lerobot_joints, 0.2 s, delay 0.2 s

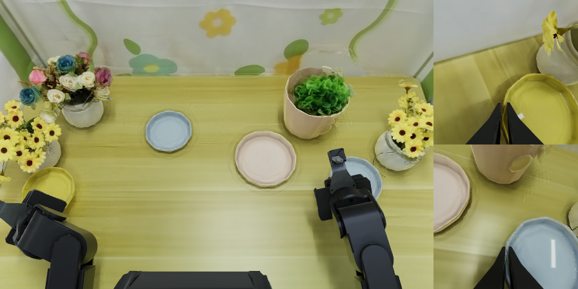R joints 9 16 3 -112 -4 2 57, 374 -257 42, 71 -4 -70, 15 -97 21, 4. L joints -6 -5 -1 112 2 68 -55, 311 364 41, 45 55 -70, 88 -41 23, 7. Camera 83 -13 757, 47 0 -88, 0 -100 0
{"right_j1.pos": 8.7, "right_j2.pos": 16.3, "right_j3.pos": 3.3, "right_j4.pos": -112.2, "right_j5.pos": -3.9, "right_j6.pos": 2.4, "right_j7.pos": 57.3, "right_grip.pos": 4, "left_j1.pos": -6.0, "left_j2.pos": -5.0, "left_j3.pos": -0.9, "left_j4.pos": 111.8, "left_j5.pos": 2.1, "left_j6.pos": 68.3, "left_j7.pos": -54.8, "left_grip.pos": 7}

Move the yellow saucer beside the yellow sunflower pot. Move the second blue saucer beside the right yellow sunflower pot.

{"right_j1.pos": 9.9, "right_j2.pos": 16.1, "right_j3.pos": 3.4, "right_j4.pos": -109.4, "right_j5.pos": -3.6, "right_j6.pos": 2.2, "right_j7.pos": 55.6, "right_grip.pos": 0, "left_j1.pos": -7.1, "left_j2.pos": -3.6, "left_j3.pos": 1.5, "left_j4.pos": 109.6, "left_j5.pos": 5.9, "left_j6.pos": 66.5, "left_j7.pos": -50.8, "left_grip.pos": 0}
